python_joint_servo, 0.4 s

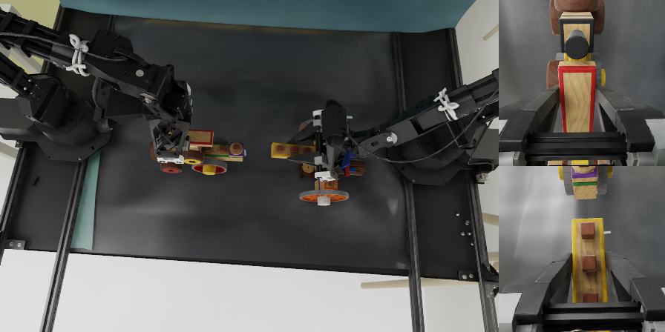R joints 19 -15 58 -122 16 133, -72 -102 138, -4 84 -55, 100 4 -1, 31. L joints -14 -3 12 0 82 164, -81 136 202, 0 2 -100, 100 2 0, 30. Camera -307 -14 811, 27 1 -96, 7 -100 1
right.servo_j([0.330, -0.258, 1.008, -2.131, 0.287, 2.314])
right.gripper.move(0.031)
left.servo_j([-0.252, -0.047, 0.207, 0.002, 1.434, 2.870])
left.gripper.move(0.030)

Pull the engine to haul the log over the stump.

right.gripper.move(0.000)
left.servo_j([-0.233, 0.005, 0.211, 0.008, 1.350, 2.889])
left.gripper.move(0.000)
